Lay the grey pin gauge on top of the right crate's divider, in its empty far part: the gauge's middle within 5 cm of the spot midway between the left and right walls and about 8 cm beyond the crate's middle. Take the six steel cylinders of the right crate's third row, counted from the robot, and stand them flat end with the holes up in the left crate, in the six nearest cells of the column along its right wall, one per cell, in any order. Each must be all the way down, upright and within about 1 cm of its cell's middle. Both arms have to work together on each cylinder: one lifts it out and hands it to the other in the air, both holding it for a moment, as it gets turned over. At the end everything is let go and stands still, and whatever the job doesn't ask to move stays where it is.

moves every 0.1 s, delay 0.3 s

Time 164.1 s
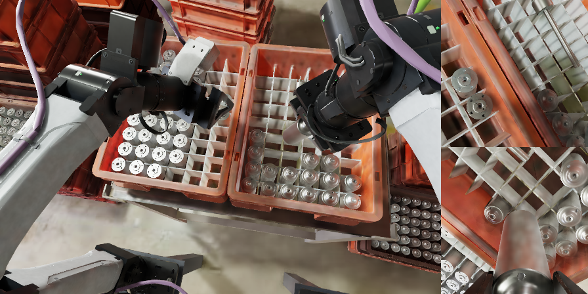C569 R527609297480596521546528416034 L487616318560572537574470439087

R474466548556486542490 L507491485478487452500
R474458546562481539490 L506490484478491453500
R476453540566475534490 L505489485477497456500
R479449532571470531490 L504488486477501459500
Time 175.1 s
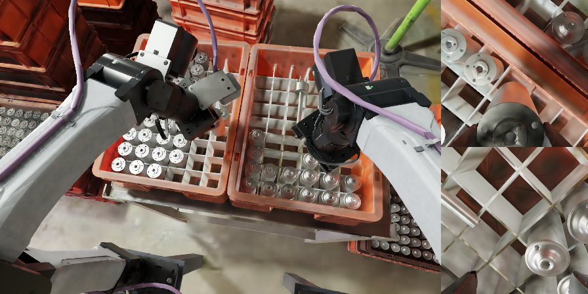C569 R536639299496599515555515418054 L484628313535591521549502413033

R504517487492499497500 L504494505502499497490
R505516486492499497500 L504494505502499497490
R504516486492499497500 L503494505502499497490
R504516487492499497500 L504494505502499497490
R504516486492499497500 L504494505502499497490
R504516486492499497500 L504494504502499497490
R500500500500500500500 L500500500500500500490
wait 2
R500501498
R500501497
R501501497 L501498502
R501502497 L503496504502499498490
R501502497 L504494505503499497490
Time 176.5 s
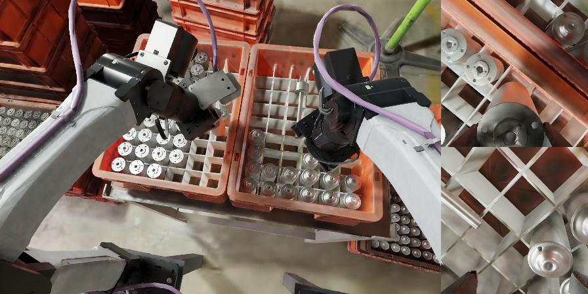C569 R536639299496599516555515418054 L484628313535591521549502413033

R501502497 L503493505503499497490
R500502497 L503493504503499497490
R501502497 L503494504502499498490
R501501497 L503494503502500498490
R500501497 L503494503502499498490
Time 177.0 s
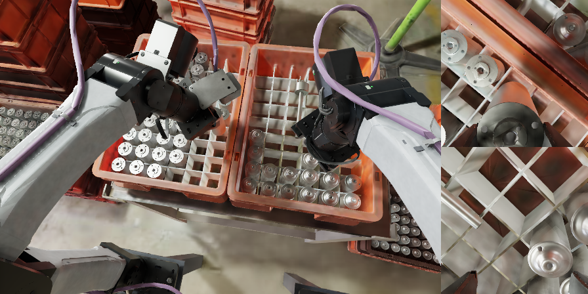C569 R536639299496599516555515418054 L484628314535591522549502413033

R501502497 L503494503502499498490
R501502497 L503494503502499498490
R500502497 L503494503502500498490
R500502497 L503494503502500498490
R501502497 L503494503
R501502497 L503494503
R500501497 L503494503
R500502497 L503494503
R501502497 L502494503
R501502497 L502495502
R500502497 L502495502
R501501497 L502495502
R501502497 L502495501
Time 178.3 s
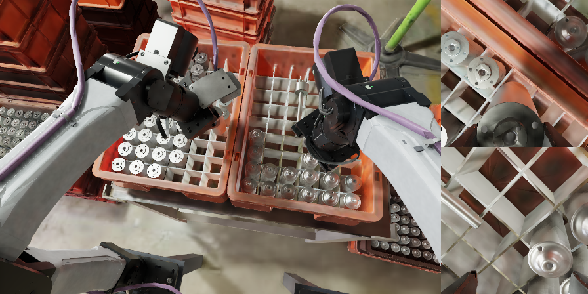C569 R536639299496599516555515418054 L484628314535591522550502413033

R501502497 L502495501
R500502497 L502495502
R500502497 L502495501
R501502497 L502495501
R501502497 L502495501
R501502497 L502495501
R500501497 L502495501
R502506494497500499500 L502495501
R504514487493499497500 L501495501
R505518484490499497500 L501495501
R505517484491499497500 L501496501
R504516487492499497500 L501497501
R504515488493499497500 L501497501
R504514490493499497500 L501497501
R504514490493499497500 L501497500
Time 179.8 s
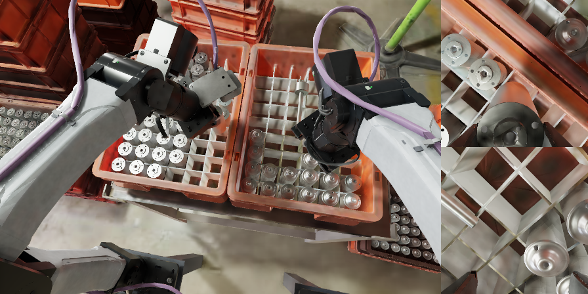C569 R536639298496599514555514418054 L484628315535591523550502413033

R504514491493499497500 L501497500
R504514491494499497500 L501497500
R503514492494499497500 L501497501
R503513492494499497500 L501497500
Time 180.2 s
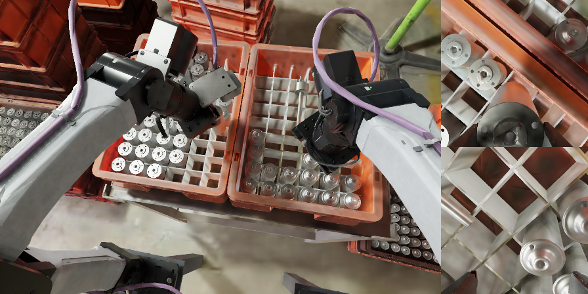C569 R536639298496599513555513418054 L485628315535591523550502413033

R503513492494499498500 L501497500
R503513492494499498500 L500498500
R503513492494499498500 L500498500
R503513492494499498500
R503513492494499498500
R503512492495500498500
R503509494496500498500 L500498500
R502504497
R501501499
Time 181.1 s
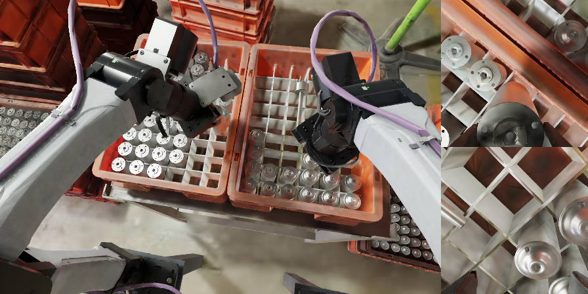C569 R537641297497599511556510418054 L485628315536590523550502413033

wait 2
L498501499
L497504499500500501490
L496506499499500502490
L497507498
L497507498
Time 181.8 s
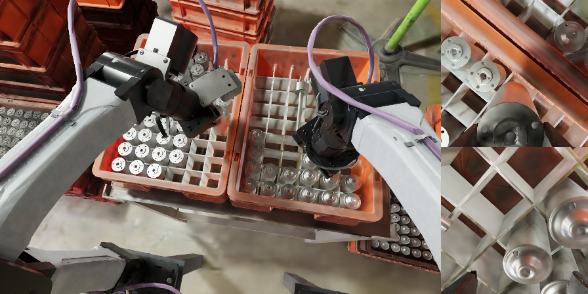C569 R537643296498600508556508417054 L485627315536590523550502413033

L497507498
L497507498
L497507498
L497507498
L497507498
L497507498
L497506498
L497506498
L497506498
L497506498
L497506498
L497506499
L497506499
L497505499
L498504499
L498504499
L498504499
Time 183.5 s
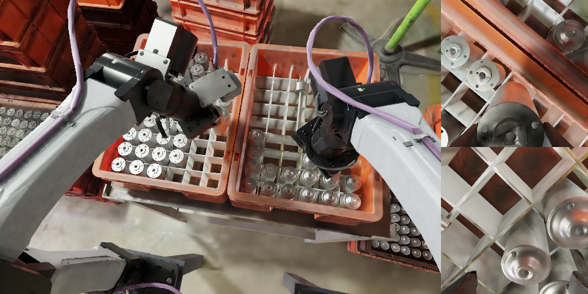C569 R537643295499600508556507417054 L485628314536590523549502413033

L498504499
L498504499
L498504499
L498503500
L499502500
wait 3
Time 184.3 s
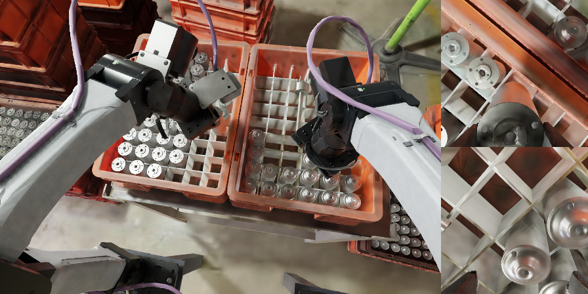C569 R537643295499600508556507417054 L484628314535591523550502413033

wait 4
R500504500499500500500 L500505500
R500508499497500500500 L499509500497500501490
R500515497495499499500 L499514500496500502490
R500520496493499499500 L500517501495500502490
R500519496494499499500 L500518500494500502490
R500516496495499499500 L500518500495500502490
R498510497497499500500 L500518500495499502490
R498508496 L499518500495499502490
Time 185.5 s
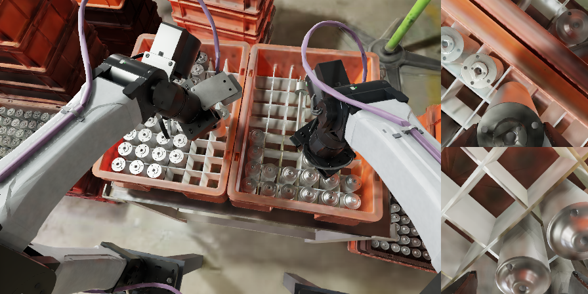C569 R537647295500600502556502417054 L484632314534592519549500413033

R497506497498499501464 L499518500494499502490
R497506497498500502464 L499520499493499503490
R496506497498500502481 L499522499492499503490
R497506495497500502485 L498516499493499503490
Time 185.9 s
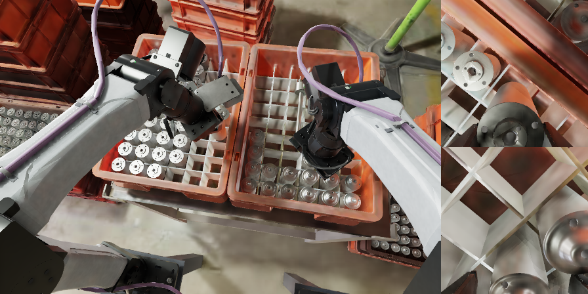C569 R538649295502600500556499417046 L484635315532593516549498413033

R496502498499500502485 L499507499495499501490
R495499501501500503485 L499502500497500501490
R495497502502500503490 L499500501497500500490
R494495504503499503490 L500499502
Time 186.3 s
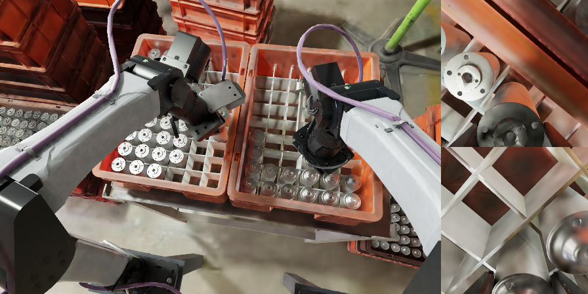C569 R538649295502600501556500417034 L485641316530595512549496413033

R494495504503499503490 L500495501
R494495504503499503490 L500491500
R494495504503500503490 L501487499
R494495504503500503490 L501489499
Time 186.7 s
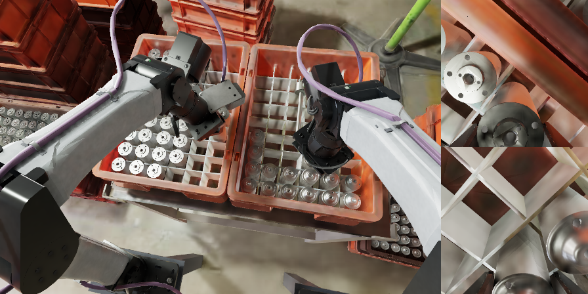C569 R538649295502600501556500417034 L484643316529595511549495413033

R495495504503500503490 L500492499
R496495504503500503490 L500494499
R496495504503500503490 L500494499
R496495504503500503490 L500494499
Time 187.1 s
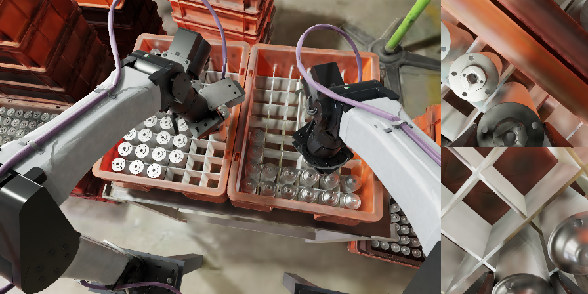C569 R538649295502600501557500418034 L484641316529595511549495413033

R496495504503500503490 L500494499
R496495504503500503490 L500494499
R496495503503500503490 L500494499
R496496503502500502490 L500496499
R496496502502500502490 L500498498
R496495502502500502490
R496496502502500502490 L501501498
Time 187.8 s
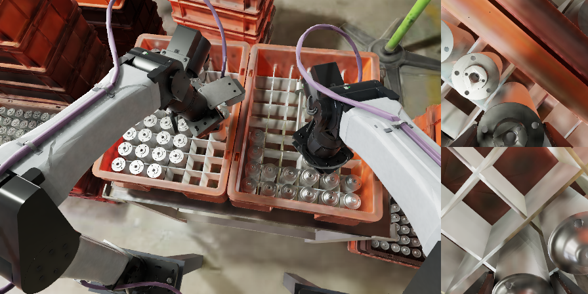C569 R538649295502600501557500418034 L484640316529595511549495413033

R496496502502500502490 L501501498
R496496502502500502490 L501501498
R496496502502500502490 L501501498
R496496502502500502490 L501501498
R497496502502500502490 L501501498
R497496502502500502490
R497496502
R497496502502500502490
R497496502502500502490
R497496502
R497496502
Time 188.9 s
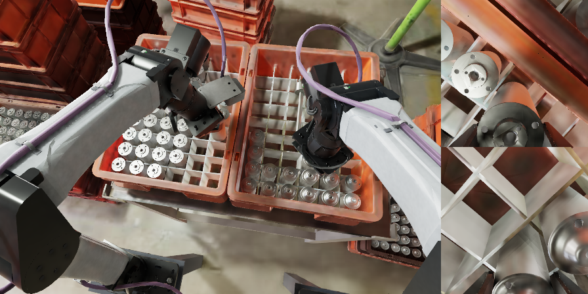C569 R538649295502600501557500418034 L484639316529595510550494413033

R497496502
R497497502
R497499502
R497497502 L500505500501500500490
R497495502502500502490 L500511499503500499490
R497495502502500502490 L500519498505500498490
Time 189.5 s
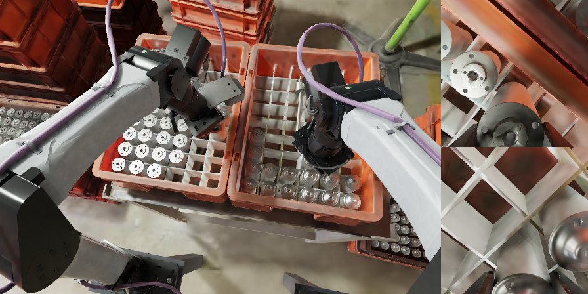C569 R538648295502600502557500418034 L484640316529595510549494413033

R497495502502500502490 L499527497506500498490
R497497502 L498522498507499498490
R497499502 L498515498507499498490
R497499502 L498510499506499498490
R497499502 L498508500505499499490
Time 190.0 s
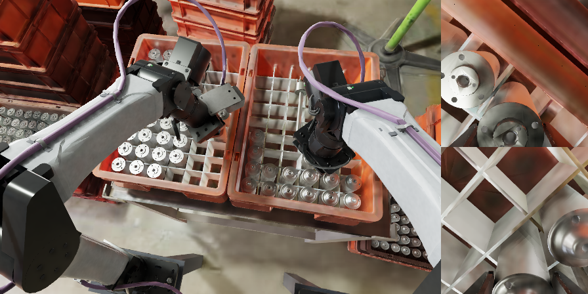C569 R538647295502600503557502418034 L484647316530595511549495413033

R497499502 L498513500504499499490
R497499502 L498517499503499500490
R497499502 L497517499
R497499502 L497517500
